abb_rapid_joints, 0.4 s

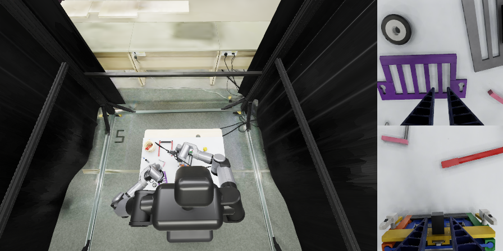R joints -62 -13 68 -67 -55 65 -101, 350 67 85, 6 26 -96, 98 -21 0, 32. L joints -2 43 -35 -111 30 76 -56, 191 229 34, 0 0 -100, 97 25 0, 19. Camera 40 -1 1440, 42 -1 -91, -2 -100 1
T_ROB_R: MoveAbsJ [-61.9,-12.9,68.3,-67.1,-54.5,65.3,-101.4], vmax, fine, tool0;
T_ROB_R: g_MoveTo 31.9;
T_ROB_L: MoveAbsJ [-1.9,42.7,-35.4,-111.2,30.1,76.4,-56.2], vmax, fine, tool0;
T_ROB_L: g_MoveTo 19.3;

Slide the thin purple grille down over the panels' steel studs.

T_ROB_R: g_MoveTo 31.8;
T_ROB_L: MoveAbsJ [-2.0,42.1,-35.8,-109.3,29.7,75.1,-55.6], vmax, fine, tool0;
T_ROB_L: g_MoveTo 19.4;
